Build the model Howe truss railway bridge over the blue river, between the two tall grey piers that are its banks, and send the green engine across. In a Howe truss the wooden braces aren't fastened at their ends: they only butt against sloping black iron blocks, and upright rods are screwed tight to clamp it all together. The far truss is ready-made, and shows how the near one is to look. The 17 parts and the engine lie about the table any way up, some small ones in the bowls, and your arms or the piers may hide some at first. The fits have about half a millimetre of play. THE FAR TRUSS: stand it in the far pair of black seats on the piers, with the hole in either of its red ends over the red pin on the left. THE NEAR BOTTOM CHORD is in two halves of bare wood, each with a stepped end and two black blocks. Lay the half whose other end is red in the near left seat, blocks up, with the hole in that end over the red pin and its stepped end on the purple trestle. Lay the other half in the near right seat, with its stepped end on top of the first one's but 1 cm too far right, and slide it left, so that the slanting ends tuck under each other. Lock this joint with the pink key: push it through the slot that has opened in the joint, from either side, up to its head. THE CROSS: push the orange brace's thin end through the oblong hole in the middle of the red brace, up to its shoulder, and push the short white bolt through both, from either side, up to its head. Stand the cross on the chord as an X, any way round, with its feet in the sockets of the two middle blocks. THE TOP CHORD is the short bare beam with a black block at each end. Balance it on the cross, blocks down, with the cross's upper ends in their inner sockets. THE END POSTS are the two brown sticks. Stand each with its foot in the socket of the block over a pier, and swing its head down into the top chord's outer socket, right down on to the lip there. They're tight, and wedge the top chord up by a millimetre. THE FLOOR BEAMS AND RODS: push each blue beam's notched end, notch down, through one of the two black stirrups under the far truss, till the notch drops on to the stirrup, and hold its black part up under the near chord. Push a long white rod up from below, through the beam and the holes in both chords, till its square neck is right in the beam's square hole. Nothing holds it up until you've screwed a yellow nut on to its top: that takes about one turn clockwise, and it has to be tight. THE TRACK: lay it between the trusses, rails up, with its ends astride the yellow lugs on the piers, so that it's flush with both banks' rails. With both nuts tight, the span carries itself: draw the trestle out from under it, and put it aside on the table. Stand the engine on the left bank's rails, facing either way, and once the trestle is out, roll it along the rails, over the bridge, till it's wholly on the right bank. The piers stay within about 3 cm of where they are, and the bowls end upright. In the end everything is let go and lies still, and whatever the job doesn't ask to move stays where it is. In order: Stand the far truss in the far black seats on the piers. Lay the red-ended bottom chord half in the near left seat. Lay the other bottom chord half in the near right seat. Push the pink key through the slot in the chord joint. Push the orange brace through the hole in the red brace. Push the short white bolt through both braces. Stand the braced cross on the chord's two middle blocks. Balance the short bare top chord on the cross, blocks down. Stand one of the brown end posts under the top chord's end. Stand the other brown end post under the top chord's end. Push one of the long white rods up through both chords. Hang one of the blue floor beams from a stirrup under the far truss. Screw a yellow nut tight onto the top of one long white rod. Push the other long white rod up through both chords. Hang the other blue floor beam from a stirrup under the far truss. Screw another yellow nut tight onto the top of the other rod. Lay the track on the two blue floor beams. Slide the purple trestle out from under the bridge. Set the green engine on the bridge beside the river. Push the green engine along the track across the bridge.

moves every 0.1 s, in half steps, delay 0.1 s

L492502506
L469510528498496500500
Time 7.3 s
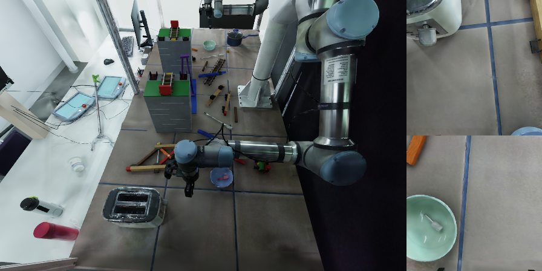C555 R521715739513599500497500600088 L489704319504600497517502599087

L435522562498494502500
L398536604496490502500
L368552651496486504500
L347568699496482504500
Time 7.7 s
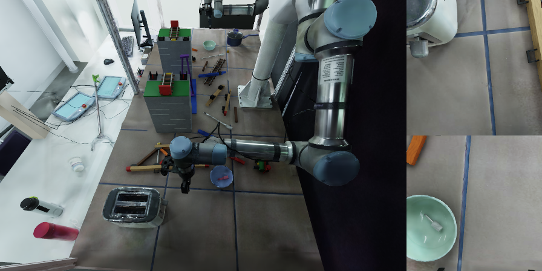C555 R521715739513599500497500600088 L480707327504600496514504599087

L377558669498484504500
L377568701500484504500
L384576731502482504500
L410562689502486504500
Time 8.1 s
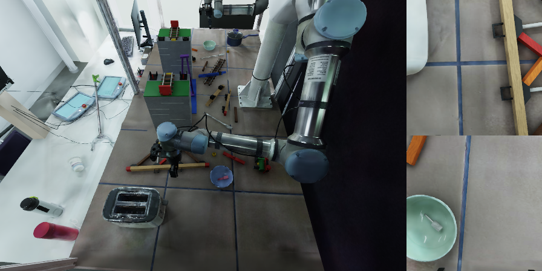C555 R521715739513599500497500600088 L464715350502600495506505600087

L416570719504484504500
L427572734504482504500
L446558689504486502500
L455558695506486502500
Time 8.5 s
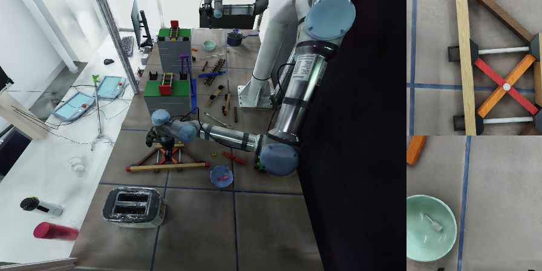C555 R521715739513599500497500600088 L454723376501600497499503600087

L468552678506488502500
L476542650506490502500
L486530607504494502500
L492518567
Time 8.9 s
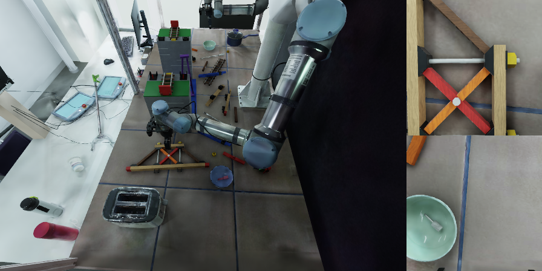C555 R521715739513599500497500600088 L450729395500600499495501600087

L496510536
L499506518
L499504510
L500502504
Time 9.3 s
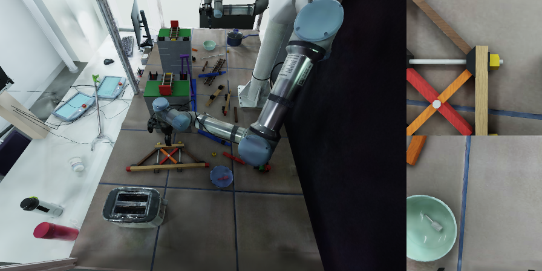C555 R521715739513599500497500600088 L450730400500600500494500600087

hold
hold
hold
hold
L498508498500500500460
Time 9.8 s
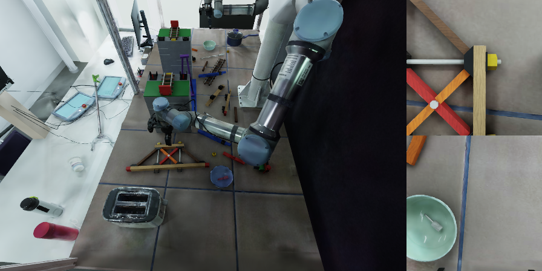C555 R521715739513599500497500600088 L450730400500600500494500600087

L494518498500500500460
L492528498500500500460
L488536499
L488538501500500500470
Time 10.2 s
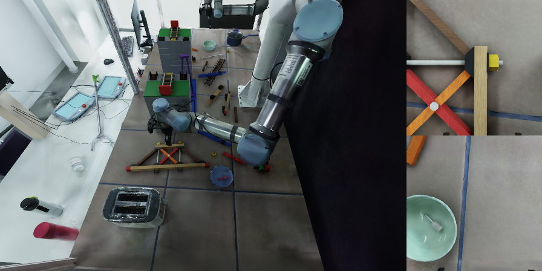C555 R521715739513599500497500600088 L449733400500600500494500600056

L488540501500500500485
L488540501500500500494
L488542501500500500494
L486542501
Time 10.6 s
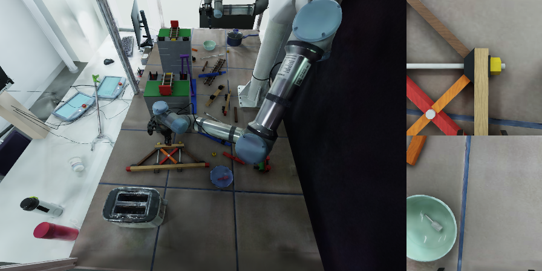C555 R521715739513599500497500600088 L448737400500600500494500600042

L486544501
L488546503
L490548503
L494546502
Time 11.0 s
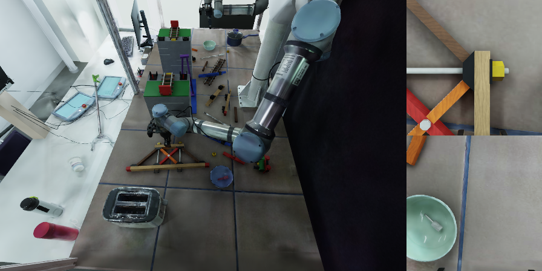C555 R521715739513599500497500600088 L446743400500600500494500600042

L496546502
L498546500
L498542500
L498540500
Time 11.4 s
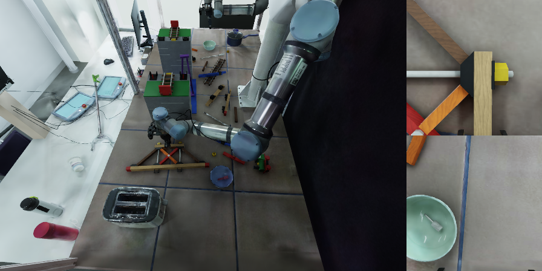C555 R521715739513599500497500600088 L446748400500600500494500600042

L500536502
L500526502
L500518502
L500510502
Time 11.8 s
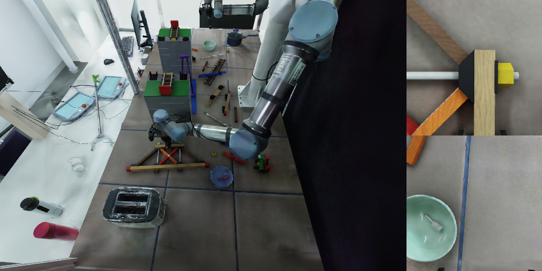C555 R521715739513599500497500600088 L446752400500600500494500600042

L500506502
hold
hold
L500500502500500498460
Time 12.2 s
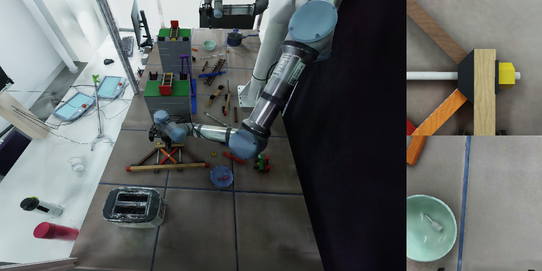C555 R521715739513599500497500600088 L446753400500600500494500600042

L500500500500500498460
L500500500500500500460
hold
L500498498500500500474
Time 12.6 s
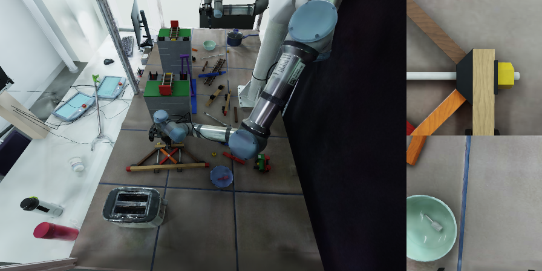C555 R521715739513599500497500600088 L446753400500600500494500600024

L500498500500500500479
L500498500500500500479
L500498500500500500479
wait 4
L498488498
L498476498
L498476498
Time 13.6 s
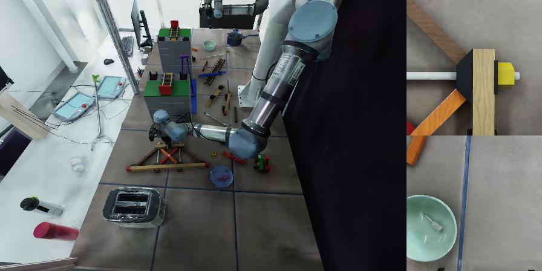C555 R521715739513599500497500600088 L446752400500600500494500600022

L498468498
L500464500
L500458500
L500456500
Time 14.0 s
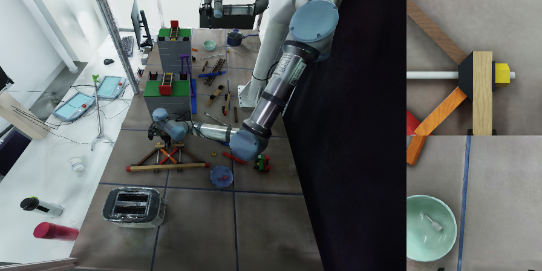C555 R521715739513599500497500600088 L445748400500600500494500600021

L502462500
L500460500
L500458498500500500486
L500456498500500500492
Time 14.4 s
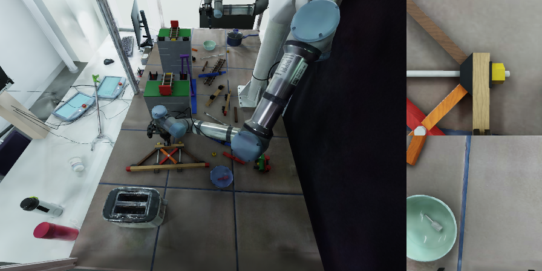C555 R521715739513599500497500600088 L445744400500600500494500600004

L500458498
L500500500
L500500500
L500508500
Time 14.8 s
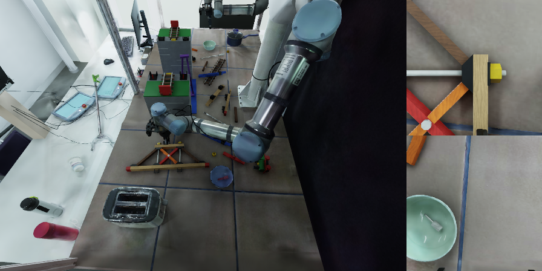C555 R521715739513599500497500600088 L445739400500600500494500600000

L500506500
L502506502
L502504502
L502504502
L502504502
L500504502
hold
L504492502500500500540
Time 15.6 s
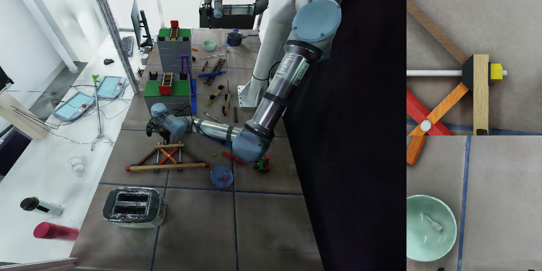C555 R521715739513599500497500600088 L445740400500600500494500600000

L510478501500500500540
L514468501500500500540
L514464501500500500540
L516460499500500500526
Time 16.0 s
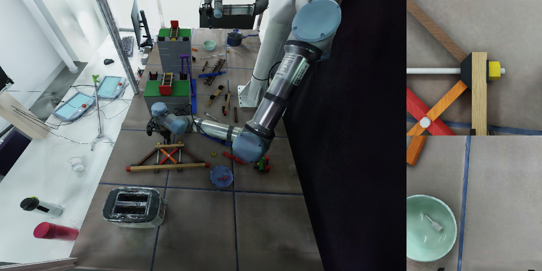C555 R521715739513599500497500600088 L446739401500600500494500600023

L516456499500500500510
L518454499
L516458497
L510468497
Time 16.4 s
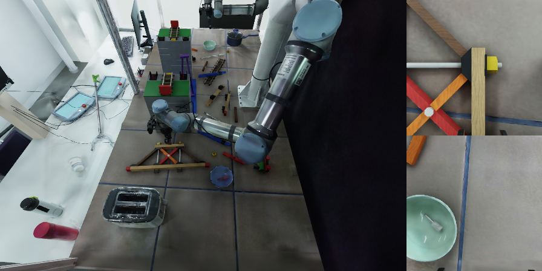C555 R521715739513599500497500600088 L448734401500600500494500600041

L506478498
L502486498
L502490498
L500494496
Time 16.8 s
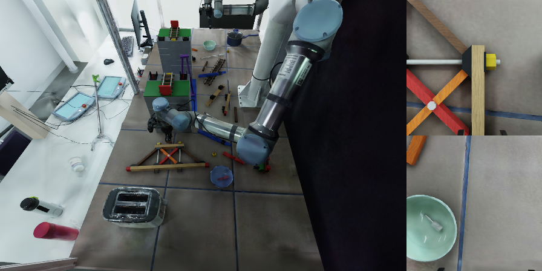C555 R521715739513599500497500600088 L449731401501600500495500600042

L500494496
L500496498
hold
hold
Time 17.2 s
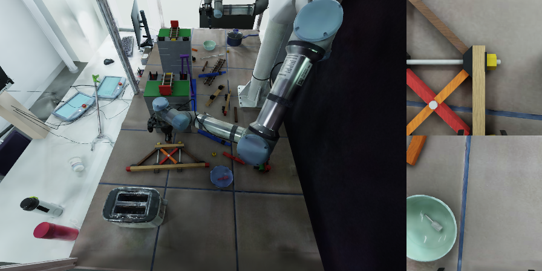C555 R521715739513599500497500600088 L449731401500600500494500600042

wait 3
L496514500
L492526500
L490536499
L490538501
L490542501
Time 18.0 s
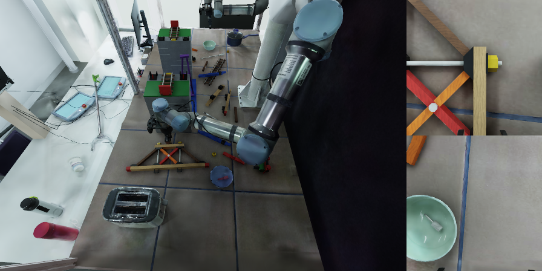C555 R521715739513599500497500600088 L449733400500600500494500600042

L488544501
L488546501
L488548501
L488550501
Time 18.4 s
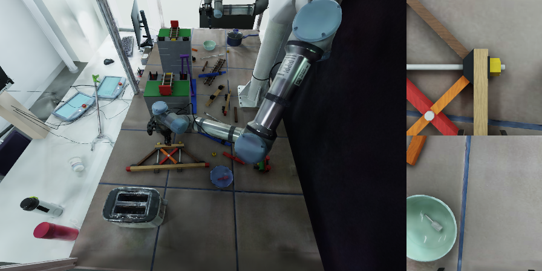C555 R521715739513599500497500600088 L447738400500600500494500600042

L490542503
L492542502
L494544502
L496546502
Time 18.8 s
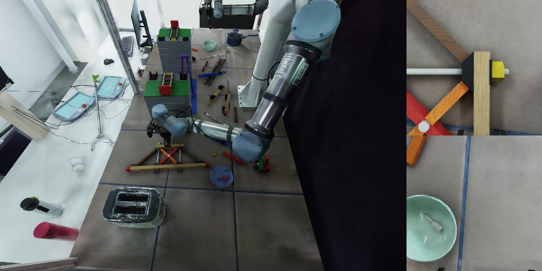C555 R521715739513599500497500600088 L446743400500600500494500600042

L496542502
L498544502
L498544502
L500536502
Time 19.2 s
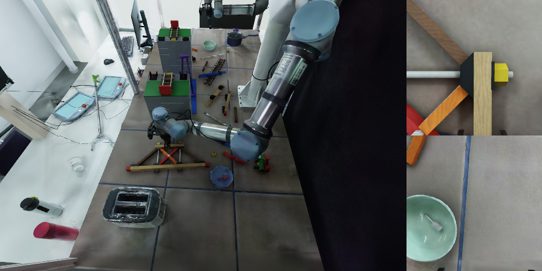C555 R521715739513599500497500600088 L445747400500600500494500600042

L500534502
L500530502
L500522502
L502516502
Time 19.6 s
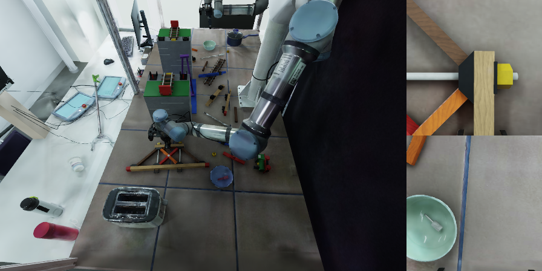C555 R521715739513599500497500600088 L445752400500600500494500600042

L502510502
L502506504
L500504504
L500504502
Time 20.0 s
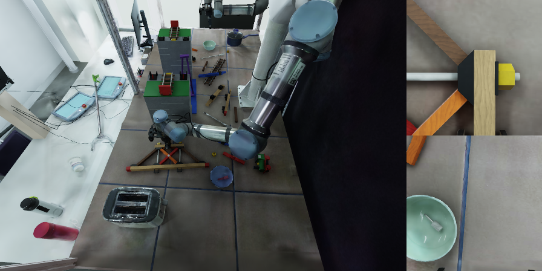C555 R521715739513599500497500600088 L445753400500600500494500600042

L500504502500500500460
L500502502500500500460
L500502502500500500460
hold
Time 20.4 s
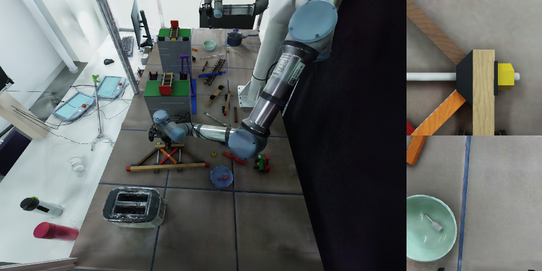C555 R521715739513599500497500600088 L445753400500600500494500600026

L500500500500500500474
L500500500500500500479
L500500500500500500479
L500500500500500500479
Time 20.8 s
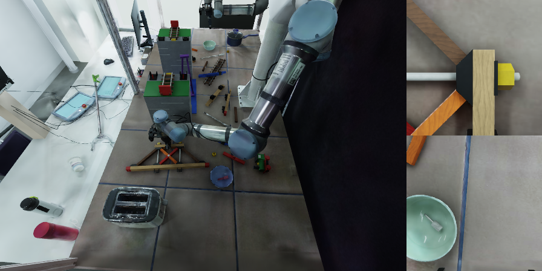C555 R521715739513599500497500600088 L445753400500600500494500600022

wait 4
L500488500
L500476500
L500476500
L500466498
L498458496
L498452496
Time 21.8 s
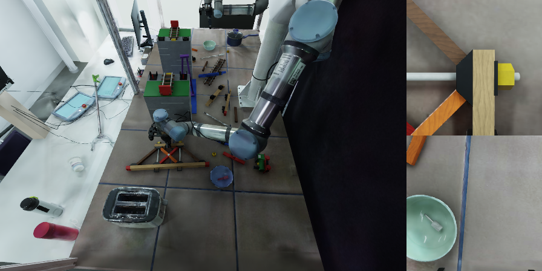C555 R521715739513599500497500600088 L446751401501600500494500600022

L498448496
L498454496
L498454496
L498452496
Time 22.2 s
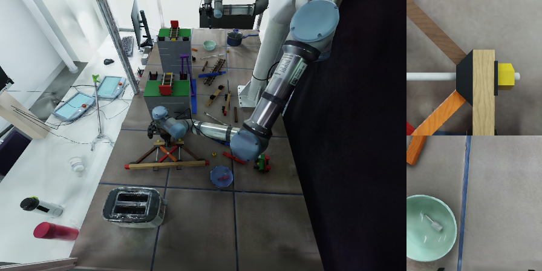C555 R521715739513599500497500600088 L446746401501600500494500600022

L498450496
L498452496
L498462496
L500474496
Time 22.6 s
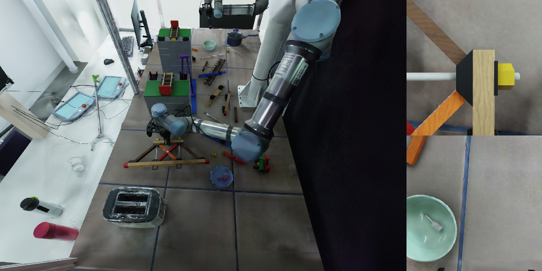C555 R521715739513599500497500600088 L445740401501600500494500600022

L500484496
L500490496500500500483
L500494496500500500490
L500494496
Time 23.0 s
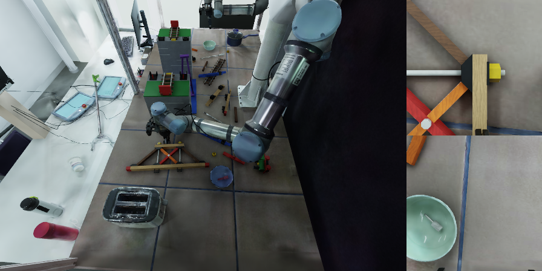C555 R521715739513599500497500600088 L445739401500600500494500600000

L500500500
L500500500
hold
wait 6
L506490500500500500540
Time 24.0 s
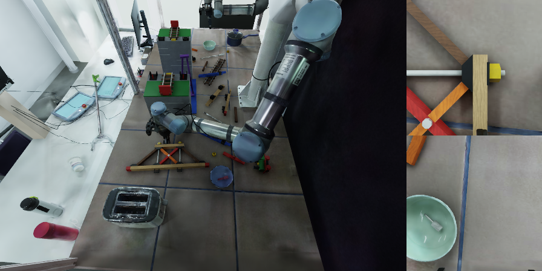C555 R521715739513599500497500600088 L445738400500600500494500600000

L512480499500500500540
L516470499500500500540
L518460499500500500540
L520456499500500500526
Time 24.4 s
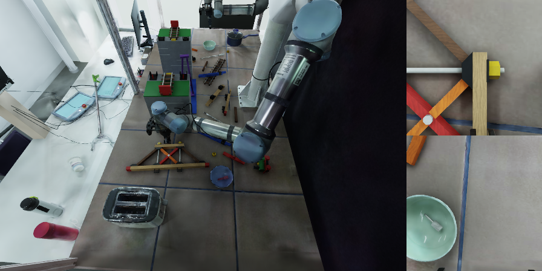C555 R521715739513599500497500600088 L447736400500600500494500600031

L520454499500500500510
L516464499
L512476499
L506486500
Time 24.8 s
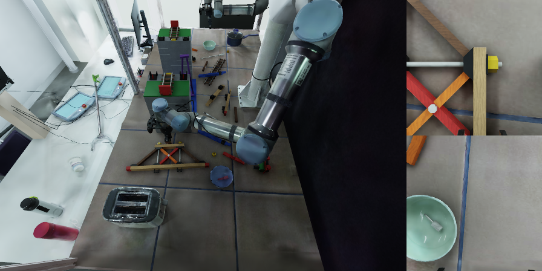C555 R521715739513599500497500600088 L449732400500600500494500600041

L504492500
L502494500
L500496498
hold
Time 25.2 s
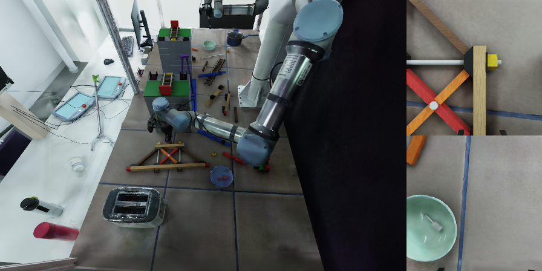C555 R521715739513599500497500600088 L449731401500600500494500600041

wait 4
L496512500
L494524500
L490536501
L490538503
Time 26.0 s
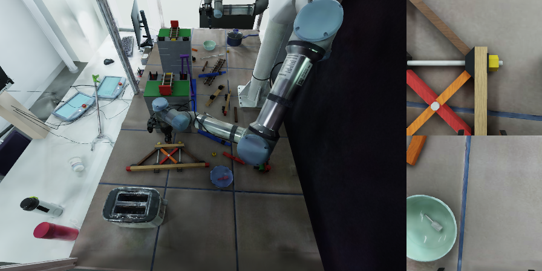C555 R521715739513599500497500600088 L449731400500600500494500600041

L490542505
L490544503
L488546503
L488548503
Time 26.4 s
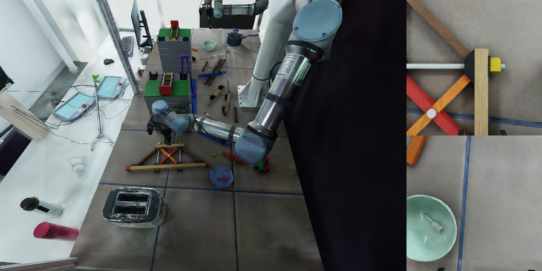C555 R521715739513599500497500600088 L447736400500600500494500600041

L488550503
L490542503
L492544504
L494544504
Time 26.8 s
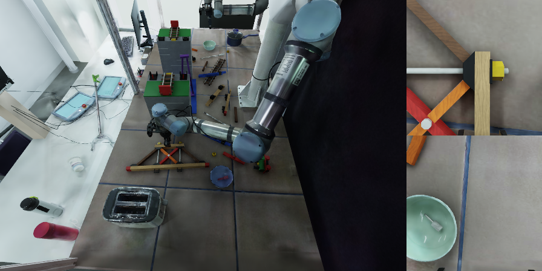C555 R521715739513599500497500600088 L446742400500600500494500600041

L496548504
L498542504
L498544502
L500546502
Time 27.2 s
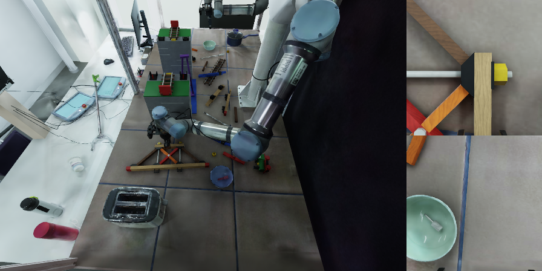C555 R521715739513599500497500600088 L445746400500600500494500600041

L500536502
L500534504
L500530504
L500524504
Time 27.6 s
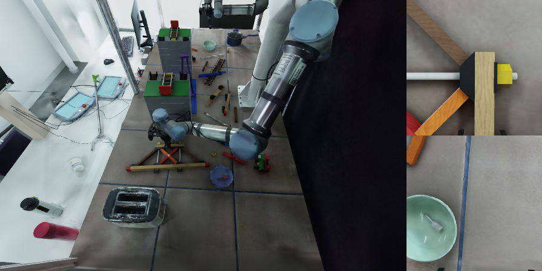C555 R521715739513599500497500600088 L445751400500600500494500600041

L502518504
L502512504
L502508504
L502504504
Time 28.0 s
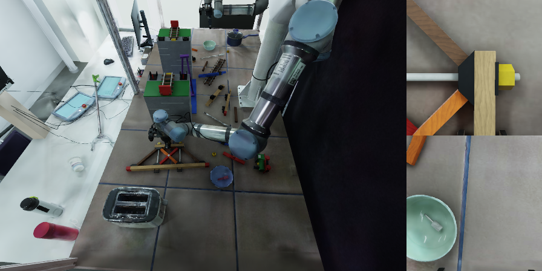C555 R521715739513599500497500600088 L445752400500600500494500600041

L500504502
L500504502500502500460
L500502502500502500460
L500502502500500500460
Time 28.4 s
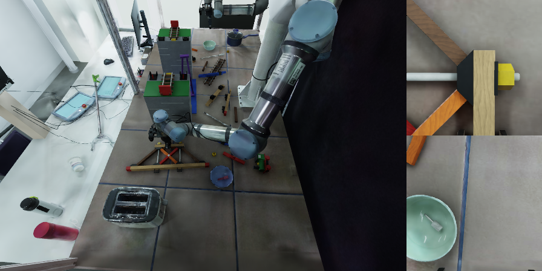C555 R521715739513599500497500600088 L445753400500600500494500600041

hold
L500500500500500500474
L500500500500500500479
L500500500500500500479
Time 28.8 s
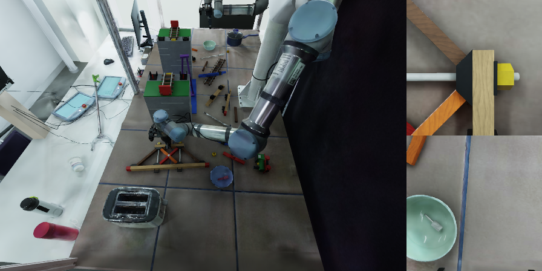C555 R521715739513599500497500600088 L445753400500600500495500600022

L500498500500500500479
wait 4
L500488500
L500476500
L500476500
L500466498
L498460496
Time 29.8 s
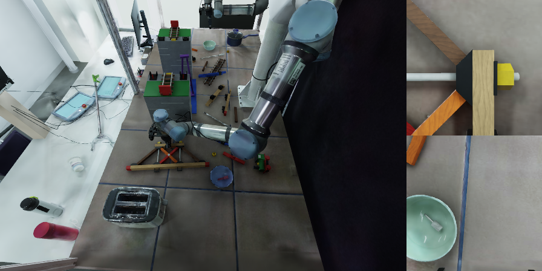C555 R521715739513599500497500600088 L446751401501600499495501600022

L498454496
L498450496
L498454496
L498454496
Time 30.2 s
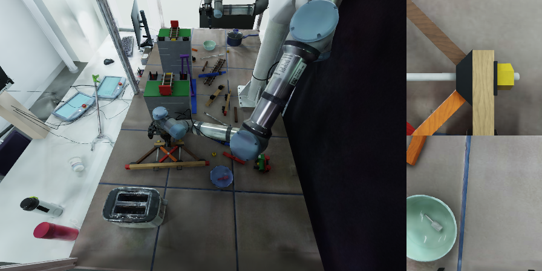C555 R521715739513599500497500600088 L446746401501600499495501600022

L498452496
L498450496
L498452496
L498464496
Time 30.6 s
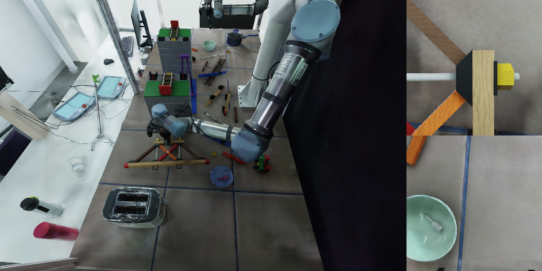C555 R521715739513599500497500600088 L446742401501600499495501600022

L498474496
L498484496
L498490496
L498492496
